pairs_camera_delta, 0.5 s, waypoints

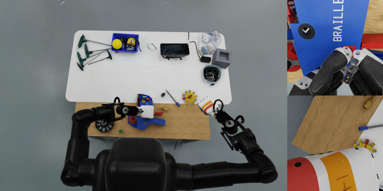R 349 88 1146, -19 38 90, -47 -84 25, 0, tips -40 137 180, -45 164 201, -46 125 145, -65 132 133, -87 137 128. L 22 143 1263, 0 45 89, 100 1 0, 13, tips 36 113 196, 39 162 207, 41 119 149, 61 124 139, 84 127 136. Camera 1306, 0 -29 -96

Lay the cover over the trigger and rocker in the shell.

R: position x=+0 y=+1 z=+0 rotation rx=+0.0 ry=+0.0 rz=-0.1 thumb thumb_x=+0 thumb_y=+0 thumb_z=+0 index index_x=+0 index_y=-1 index_z=+0 little little_x=+0 little_y=+0 little_z=+0 | L: position x=-2 y=-7 z=+2 rotation rx=+0.1 ry=-0.2 rz=-0.4 grip=-13 thumb thumb_x=+0 thumb_y=+0 thumb_z=+0 index index_x=+0 index_y=+0 index_z=+0 middle middle_x=+0 middle_y=+0 middle_z=+0
